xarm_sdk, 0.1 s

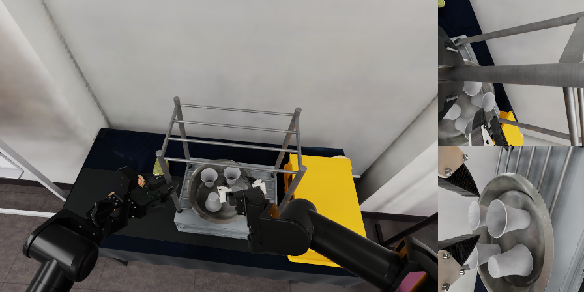R 575 -6 238, 68 22 -70, -31 95 0, 66. L 493 192 349, 74 -47 -47, -53 -85 0, 18. Camera 152 3 1051, 57 7 -82, 12 -99 0
right.set_servo_cartesian([574.7, -6.4, 237.8, -180.0, 45.3, -162.2])
right.set_gripper_position(678)
left.set_servo_cartesian([493.0, 192.0, 348.9, 179.9, -61.8, -32.2])
left.set_gripper_position(185)

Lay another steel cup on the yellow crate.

right.set_servo_cartesian([581.8, -3.9, 225.6, -180.0, 45.2, -162.3])
right.set_gripper_position(683)
left.set_servo_cartesian([492.8, 191.9, 348.9, 179.8, -61.8, -32.3])
left.set_gripper_position(0)
